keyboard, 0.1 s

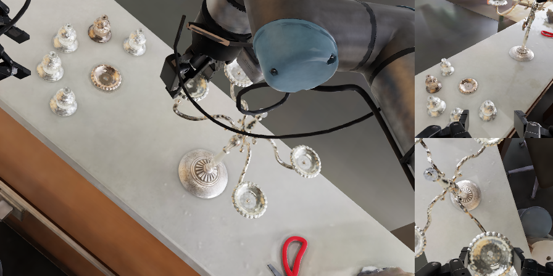R 198 598 414, 0 100 -1, -80 0 -61, 61. L -51 686 460, 70 71 13, 19 0 -98, 63. Camera 847, 32 83 45, 93 -36 0

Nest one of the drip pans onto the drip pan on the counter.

R> x40 L> x1
